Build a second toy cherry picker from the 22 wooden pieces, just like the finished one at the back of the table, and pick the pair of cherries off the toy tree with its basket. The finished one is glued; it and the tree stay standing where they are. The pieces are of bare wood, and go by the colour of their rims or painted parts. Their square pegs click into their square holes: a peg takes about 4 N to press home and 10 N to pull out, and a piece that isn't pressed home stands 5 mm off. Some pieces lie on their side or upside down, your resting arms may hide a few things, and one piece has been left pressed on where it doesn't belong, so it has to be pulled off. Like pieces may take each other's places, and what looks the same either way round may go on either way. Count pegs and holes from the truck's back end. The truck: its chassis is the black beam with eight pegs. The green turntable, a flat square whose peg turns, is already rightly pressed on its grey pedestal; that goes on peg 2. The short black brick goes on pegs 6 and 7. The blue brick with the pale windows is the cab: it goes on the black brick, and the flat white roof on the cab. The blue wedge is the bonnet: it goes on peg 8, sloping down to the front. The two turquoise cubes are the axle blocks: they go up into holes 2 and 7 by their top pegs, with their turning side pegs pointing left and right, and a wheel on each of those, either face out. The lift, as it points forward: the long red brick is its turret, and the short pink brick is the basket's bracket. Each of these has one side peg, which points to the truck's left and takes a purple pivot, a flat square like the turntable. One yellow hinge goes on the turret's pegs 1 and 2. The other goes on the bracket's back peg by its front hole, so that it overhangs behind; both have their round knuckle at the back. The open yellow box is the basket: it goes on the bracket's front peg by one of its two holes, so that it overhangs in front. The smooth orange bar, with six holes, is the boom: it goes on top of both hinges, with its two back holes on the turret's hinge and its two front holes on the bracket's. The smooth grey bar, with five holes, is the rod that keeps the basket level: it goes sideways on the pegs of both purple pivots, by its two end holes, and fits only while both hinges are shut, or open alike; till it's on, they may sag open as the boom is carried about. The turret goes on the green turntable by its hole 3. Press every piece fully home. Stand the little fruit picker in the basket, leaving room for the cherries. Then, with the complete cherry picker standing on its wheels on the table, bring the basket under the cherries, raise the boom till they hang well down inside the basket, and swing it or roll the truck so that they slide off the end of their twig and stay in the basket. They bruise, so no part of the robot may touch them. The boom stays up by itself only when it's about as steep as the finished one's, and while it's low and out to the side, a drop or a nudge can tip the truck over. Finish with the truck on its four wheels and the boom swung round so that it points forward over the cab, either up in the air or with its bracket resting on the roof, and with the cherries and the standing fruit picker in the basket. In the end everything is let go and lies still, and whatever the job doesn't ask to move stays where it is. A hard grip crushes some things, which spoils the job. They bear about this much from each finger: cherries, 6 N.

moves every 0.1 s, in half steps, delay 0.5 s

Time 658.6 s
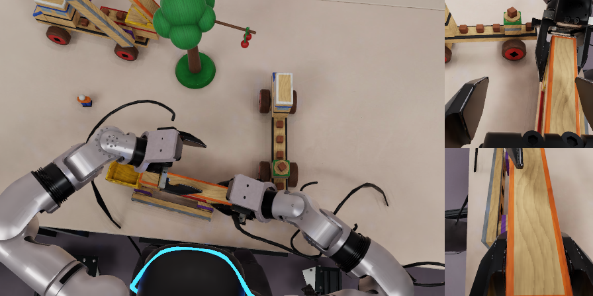C575 R499711283420555525530500595031e566679241 L491695296586551490490498401080e422663268

R545496471513520507490 L503488506
R545502471511518505490 L502492504
R552492479513520505490 L502496502
R560488480513520507490
R556490480510518503490
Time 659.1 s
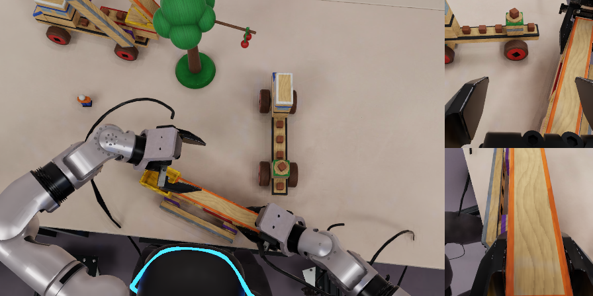C575 R509713274423552538545502589031e569669224 L491693297586550491490500401080e422663268

R558470498513516505490
R559456502511514507490
R557456504509514505490
R550444521509518507490
R545438526509518509490
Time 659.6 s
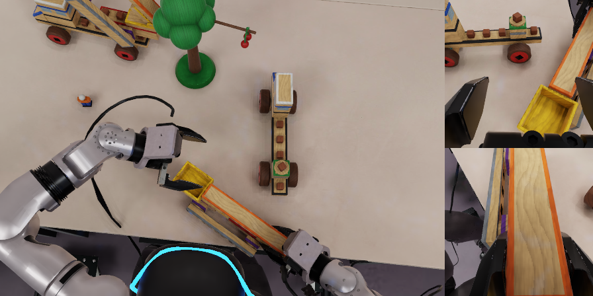C575 R523715267431550553561500579031e567659213 L492692297587549492490501401080e422663268

R539444526507518509490
R516444537505516508490
R496444545501516508490
R486448544501514508490
R487446548503516508490
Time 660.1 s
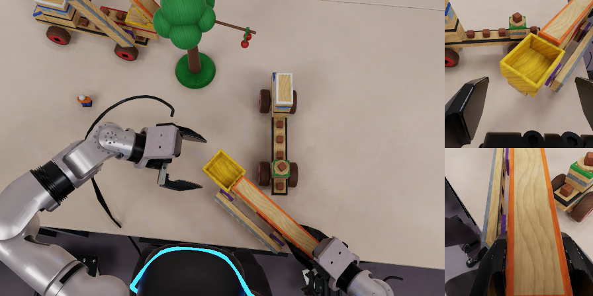C575 R533706269436545563568496573031e564655207 L492692297587549492490501401080e422663268

R485446550501516506490
R486450546501516506490
R492446543503514508490
R500440542503514508490
R506440540503512508490
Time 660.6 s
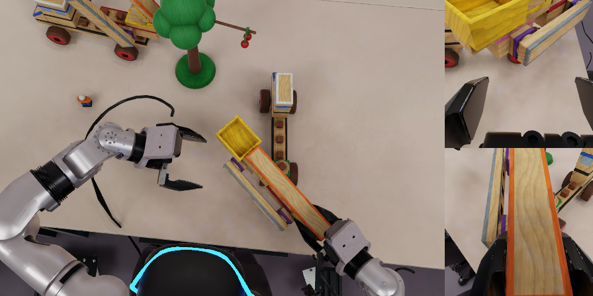C575 R533694278441540570575496566031e564651207 L492692297587549491490501401080e422663268

R514468535503510510490
R524494534505510510490
R525518528505510508490
R522528516503508506490
R515532505
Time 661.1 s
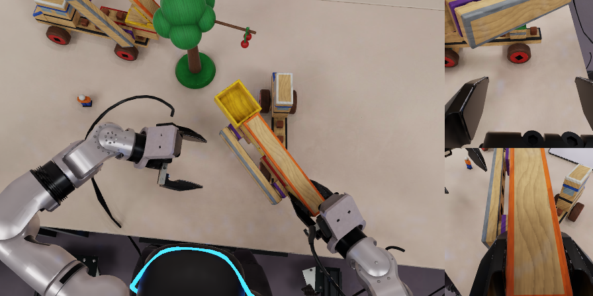C575 R530683287446537576580497559031e565650211 L492692297587549491490501401080e422663268

R512526503
R510520503
R510516503
R510516503
R510516503
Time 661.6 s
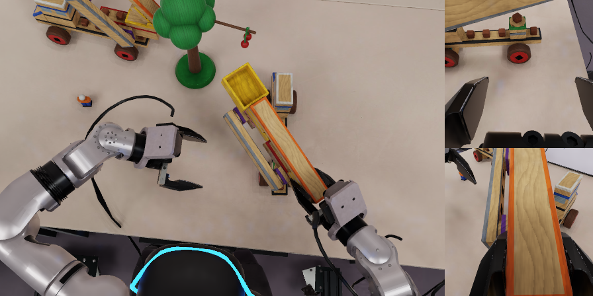C575 R532686291446533577582501557031e567650215 L492692297587549491490501401080e422663268

R510516503
R510510503
R508504501
R508498501
R508498501
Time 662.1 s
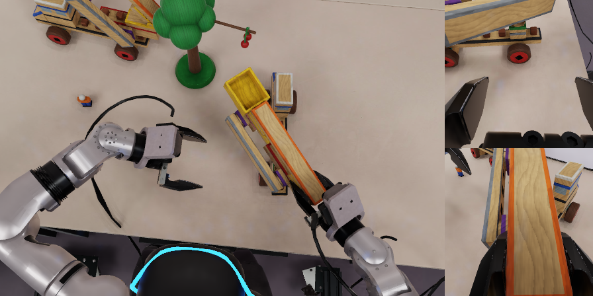C575 R532690292446533578582501557031e567650217 L492692297587549491490501401080e422663268

R508498501
R506498503
R506498501
R504500502
hold
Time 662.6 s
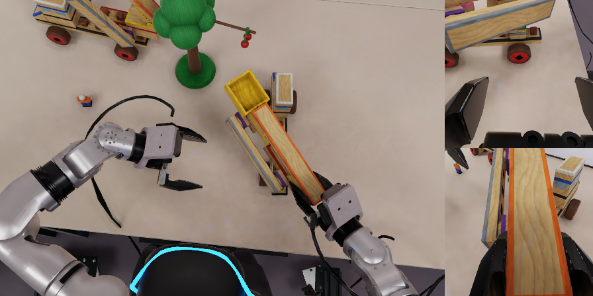C575 R532692292447533578583501556031e568650219 L492692297587549491490501401080e422663268

hold
hold
hold
R500506496
R499512494
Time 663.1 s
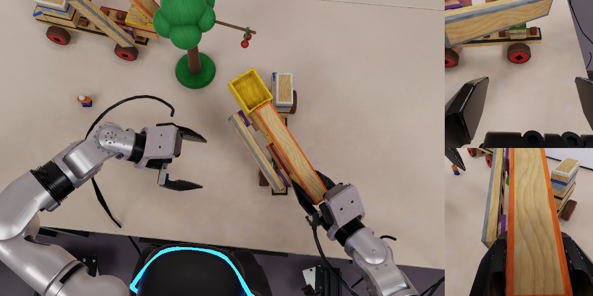C575 R533691292448533579583500555031e568650219 L492692297587549491490501401080e422663268

R499514492500498500490
R502516496
R502516498
R502512500
R502506500
R500500502
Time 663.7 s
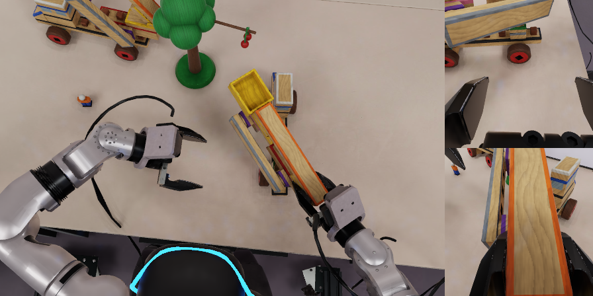C575 R533692291447532578583500556031e568650219 L492692297587549491490501401080e422663268

hold
R502500500
R500500500
R496502500
R492500501
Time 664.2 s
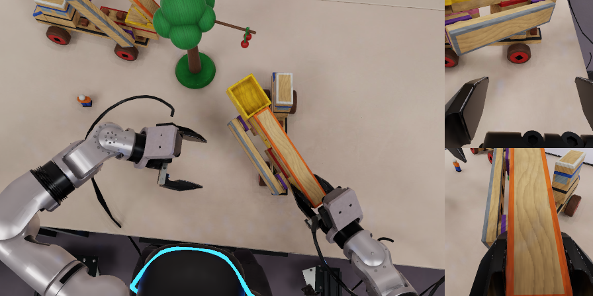C575 R533695291446532578582501557031e568650221 L492692297587549491490501401080e422663268

R490500499
R490500497
R490500497
R492502499
R494500499
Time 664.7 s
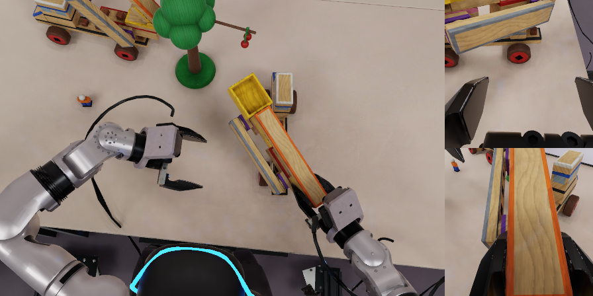C575 R534695291447532579583500556031e568650221 L492692297587549491490501401080e422663268

R496500498
R496498498
R494500499
R496498498
R494498503489498495490
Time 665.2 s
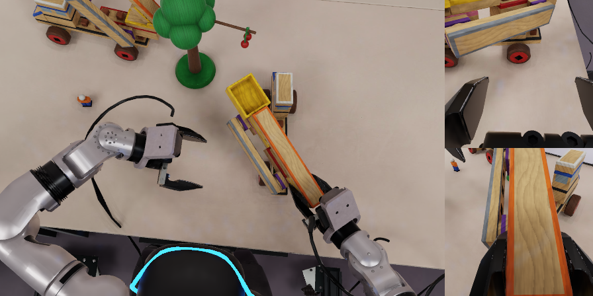C575 R532695291448533579583500556031e568650221 L492692297587549491490501401080e422663268

R493496507481498488490
R491496509472498483490
R493498509468500481490
R498500504477502488490
R504502502489502495490
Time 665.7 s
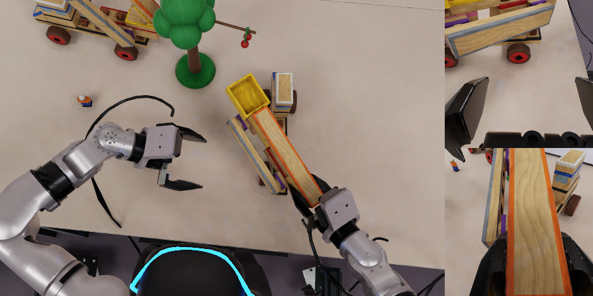C575 R532695291447534578583499556031e568650222 L492692297587549491490501401080e422663268

R504500502
R504502502
R504502502
R504500502
R504500502
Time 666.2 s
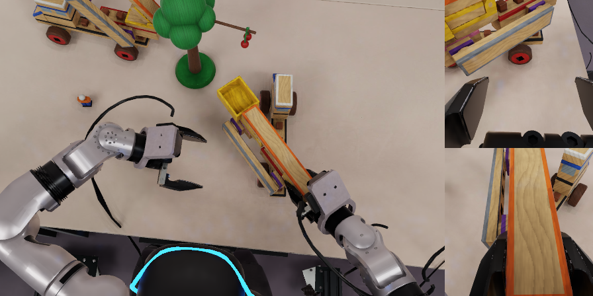C575 R530694293451551570582499558031e568650222 L492692297587549491490501401080e422663268

hold
hold
hold
R504504500498504500490
R504508498
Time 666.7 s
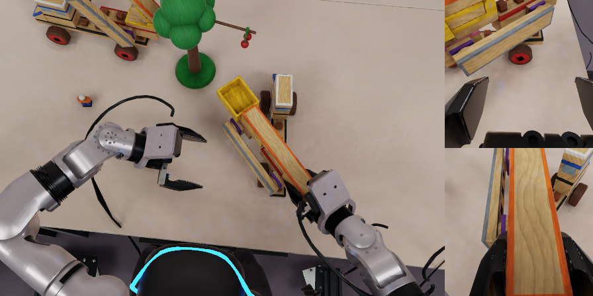C575 R530694293451551570582499558031e568650222 L492692297587549491490501401080e422663268

R502510496496504500490
R504514496494504499490
R503516494494504499490
R505518491492504499490
R505522491492504499490
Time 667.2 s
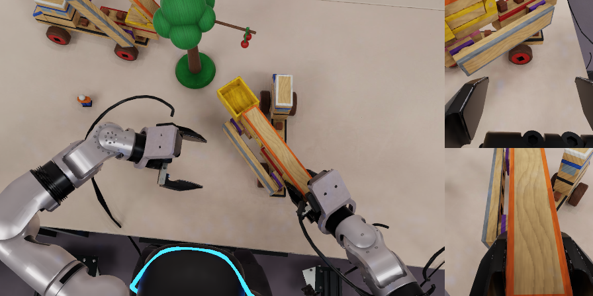C575 R530694293450551570582500558031e568650222 L492692297587549491490501401080e422663268

R505524489490504499490
R505526489490504497490
R507526487490504497490
R507524489490504497490
R507528487488504497490
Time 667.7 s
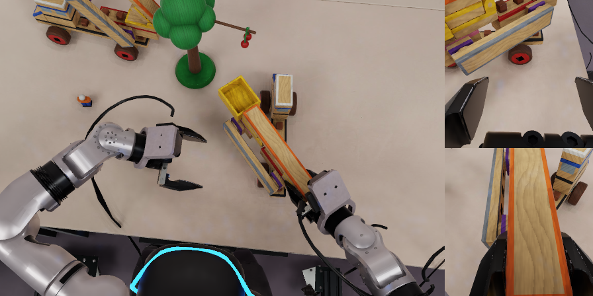C575 R530695293451551571583501556031e568650222 L492692297587549491490501401080e422663268

R507528487488504497490
R507528485488504497490
R506526483488502497490
R506526483488502497490
R507526485488502497490
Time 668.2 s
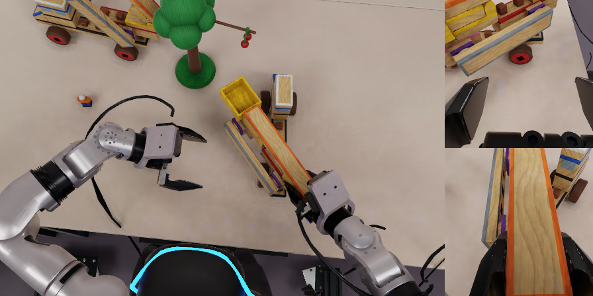C575 R531696293452551571583501555031e568650222 L492692297587549491490501401080e422663268

R505526485488502497490
R507524487488502497490
R507522485488502497490
R503510494494502499490
R500498500500502500490
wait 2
R500504498498500498518
R500504498498500498518
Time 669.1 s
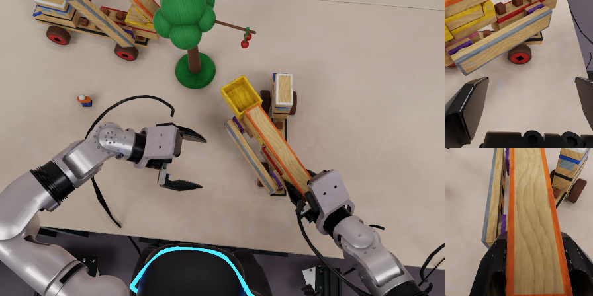C575 R531696293452551572584501555031e568650223 L492692297587549491490501401080e422663268

R500502498498500500516
hold
R498496500
hold
hold
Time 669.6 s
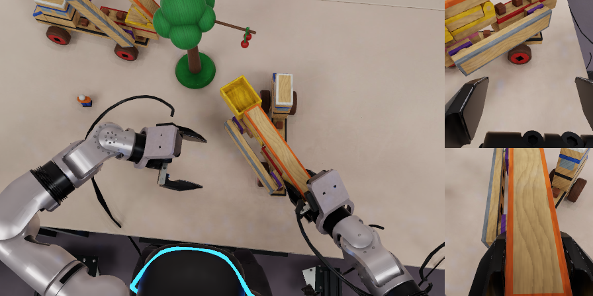C575 R531697293454553571584501554046e568650223 L492692297587549491490501401080e422663268

R500488498
R502478496
R505458491
R505444487
R507438485
R506442483
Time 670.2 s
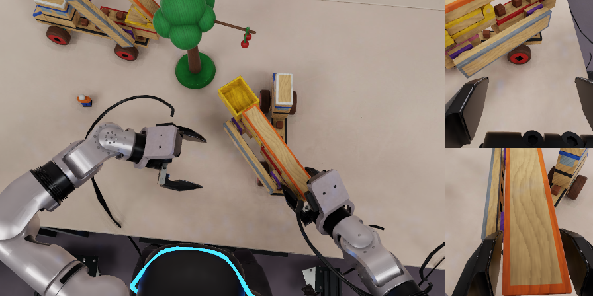C575 R531696293453552571584502554048e568650221 L492692297587549491490501401080e422663268

R503464490
R502484496
R502496500
hold
hold
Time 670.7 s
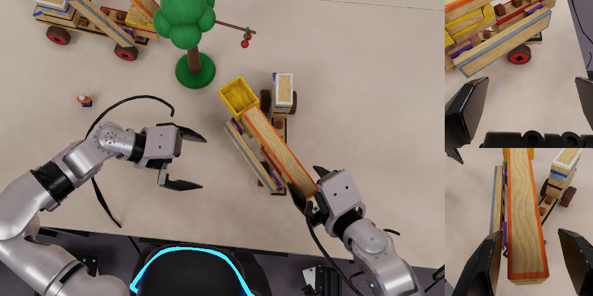C575 R532685290453551572584501554048e567651216 L492692297587549491490501401080e422663268

R504500502
hold
hold
hold
L477506512498484502466
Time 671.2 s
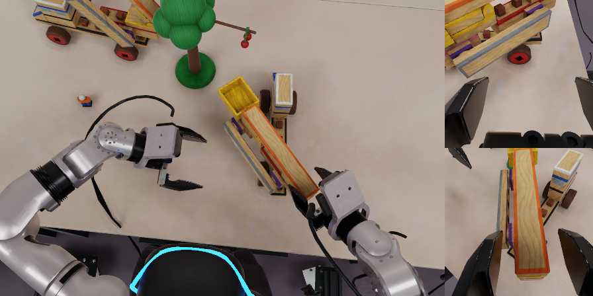C575 R532683290453552571584501554048e567652215 L492692297587549491490501401080e422663268

L456514525496468504467
L441518532492456505479
L443518530492456505500
L443518532492454505500
L441520532494454505500
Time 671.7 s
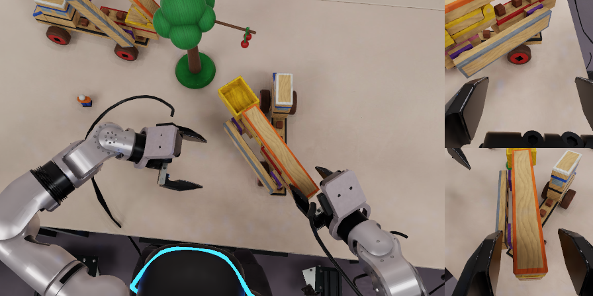C575 R533683290453552571584502554048e567652215 L491693298587550493491501400067e421663267

L441520532492454503500
L439522532492454505500
L439522532492454505500
L437524532492454505500
L435524533492452505500
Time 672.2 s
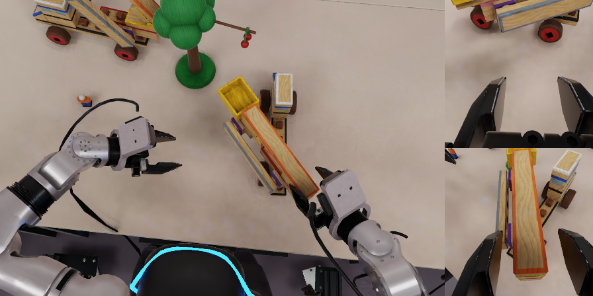C575 R533683290453552571584502554048e567652215 L477697306582554521526498403047e417661260

L433524533492452505500
L431526531490452505500
L429526531490450505500
L429526531491450507500
L429526531493450507500
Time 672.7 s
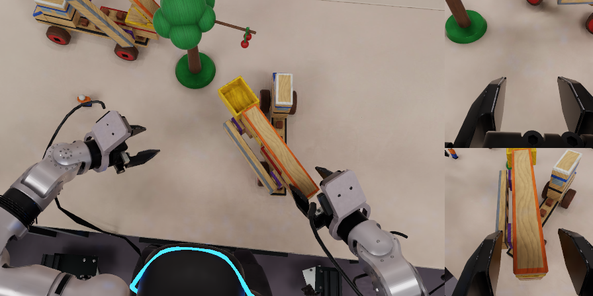C575 R533683290453552571584502554048e567652215 L464701313569558544557496418047e415659255

L427528531493450507500
L429528529490452505500
L429528529490452505500
L427526529491452507500
L427526529493452507500
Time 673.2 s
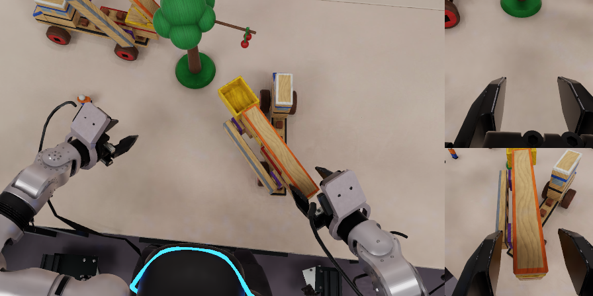C575 R533683290453552571584502554048e567652215 L450705320547563562582495443047e414659254

L432522527493454507500
L448514521496466504500
L462516518496476502500
L470514521498482502500
L474518521498484502500e505528514
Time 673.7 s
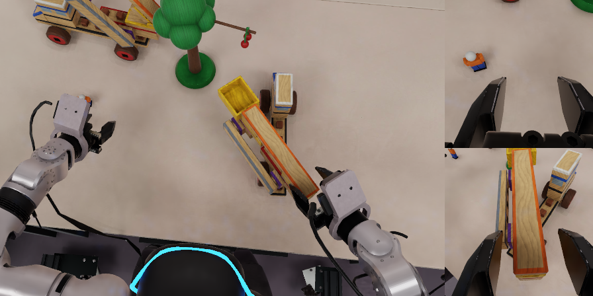C575 R533683290453552571584502554048e567652215 L437710327521568570597497474047e415661256

L476514517498486504500e505526510
L478506516500490504500
L480498516503492506500
L479504512500492504500
L483504512500492504500
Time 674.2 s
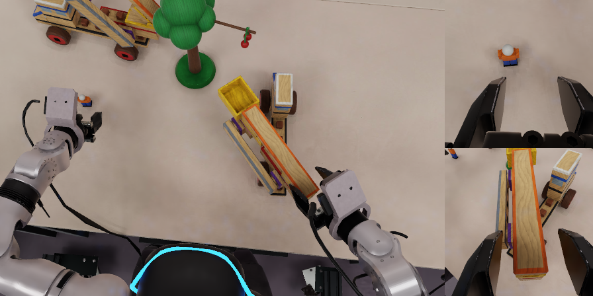C575 R533683290453552571584502554048e567652215 L430715332507570571600497492047e416664259

L483506512500492504500
L487504507500496504500
L488500503
L492498501
L494498501
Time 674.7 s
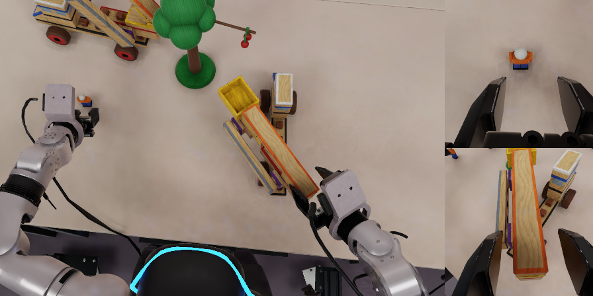C575 R533683290453552571584502554048e567652215 L427717334502571571600498499047e417668261

L494498501
L494500501
L496500498
hold
hold
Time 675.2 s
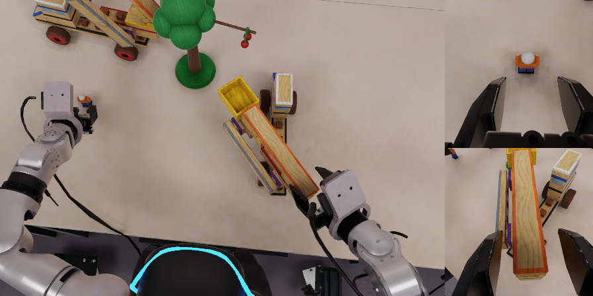C575 R533683290453552571584502554048e567652215 L426717335501571571600498501047e418669262

hold
hold
hold
L497504508502500502500
L496508517506500503500
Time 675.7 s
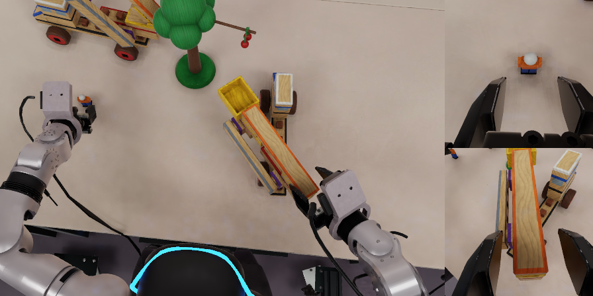C575 R533683290453552571584502554048e567652215 L425717335500570571600500501047e418669262

L498512520508502503500
L500512518506502503500
L497514514
L499512510
L499508512
L501508512
L501508510
L501506506
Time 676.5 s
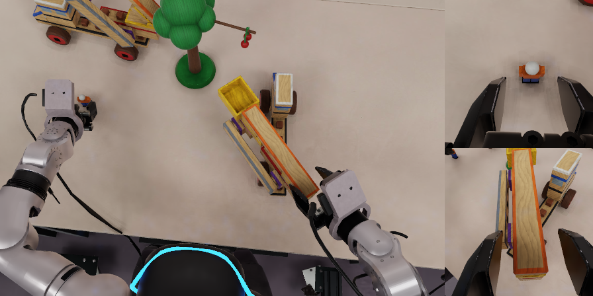C575 R533683290453552571584502554048e567652215 L425719339499568573600502500047e420671264

L501502506
L502502504500500500460
L502502504500500500460
L504502502500500498467
L504502502500500498476
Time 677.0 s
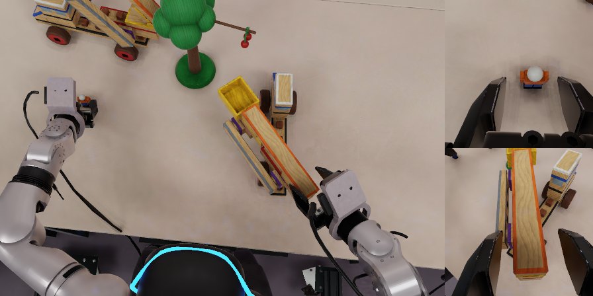C575 R533683290453552571584502554048e567652215 L424721340498568573600502500047e421672266

L504502500500500498476
L504502500500500500476
L504502500
hold
hold
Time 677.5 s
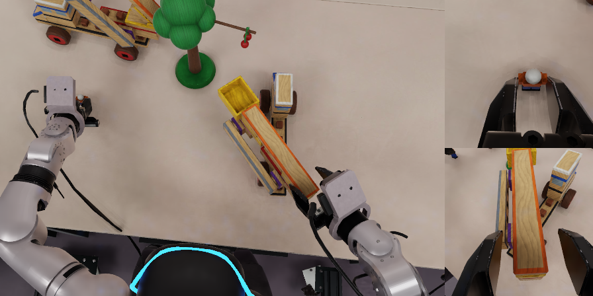C575 R533683290453552571584502554048e567652215 L424721341498568574600502501024e421672266

hold
L511470489500514500490
L522438478498526500490
L537438466498540500490
L546458461498546500490
L550476459498550500490
L546482457498550502490
L544490457498550502490
L542494460500548502490
L540498460500548502490
